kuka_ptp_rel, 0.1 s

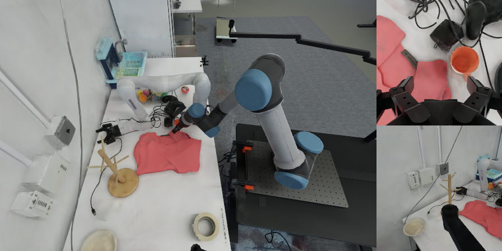R joints -218 -51 117 -184 -91 3, 575 -284 78, 35 -30 -89, -66 -75 -1, 84. Camera 538 414 1010, -2 -61 -80, -100 3 0

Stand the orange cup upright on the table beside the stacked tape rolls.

PTP_REL {A1 -0.18, A2 0.01, A3 -0.02, A4 -0.02, A5 0.06, A6 -0.04}
GRIP(84.6)
